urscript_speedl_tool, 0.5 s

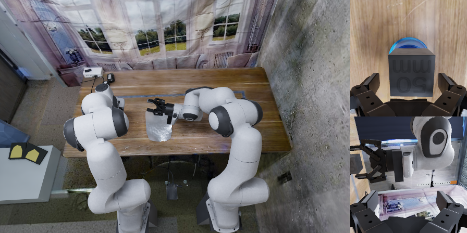R -164 1035 693, -98 -12 14, 13 -99 5, 85. L -391 1184 689, -1 100 0, 4 0 -100, 85. Camera 1256, 0 86 51, 100 0 0

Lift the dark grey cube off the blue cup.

speedl(in_tool([-0.001, -0.001, 0.000, 0.00, 0.00, 0.00]), a=5) # right
rq_move(0) # right
speedl(in_tool([0.000, 0.000, 0.000, 0.00, 0.00, 0.00]), a=5) # left
rq_move(156) # left
